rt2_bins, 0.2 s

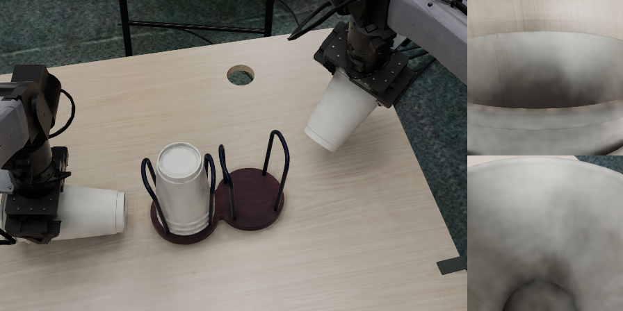R 454 -223 129, 24 -16 -96, -77 -63 -9, 87. L 365 271 56, 3 12 -99, 99 -14 1, 88. Camera -94 82 819, 55 -11 -83, -19 -98 0

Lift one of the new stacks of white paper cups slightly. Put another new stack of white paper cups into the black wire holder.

0 123 129 111 160 151 91 22 128 128 128 129 128 127 24
